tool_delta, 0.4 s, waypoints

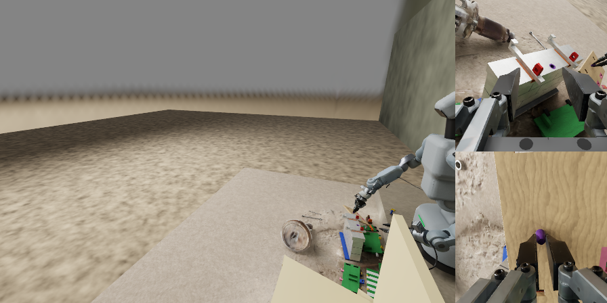R 1115 1076 1789, -41 91 -1, 91 41 -6, 10. L 997 876 1278, -37 34 87, 78 -39 49, 41. Camera 1219, 0 28 96, 100 0 0

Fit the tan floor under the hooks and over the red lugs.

R431504425540488468490 L510574553510486452499
